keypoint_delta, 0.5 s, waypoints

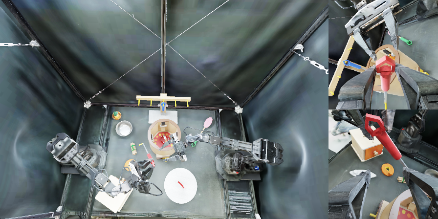R 4 942 197, -86 39 -33, -43 -22 87, 49. L -50 914 150, 74 30 60, 26 69 -68, 27. Camera 1252, 1 90 44, 100 -1 0

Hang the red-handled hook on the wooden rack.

R495499490506503497510522492 L491501518507488490517538461
